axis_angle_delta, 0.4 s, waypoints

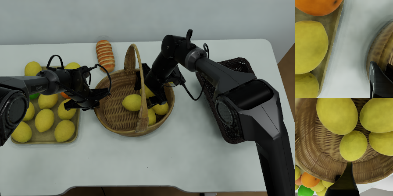R 395 -7 113, -16 40 -90, -91 -42 -3, 70. L 390 155 65, 18 -17 -97, 27 -94 21, 7. Camera -1 6 849, 47 -3 -88, -2 -100 2

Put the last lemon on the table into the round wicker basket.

right position: 1.9 -6.0 5.0; rotation: 0.15 -0.61 0.78 33.5; gripper: 7.1
left position: -0.1 0.4 -0.1; rotation: 0.58 0.72 0.37 0.5; gripper: 0.2
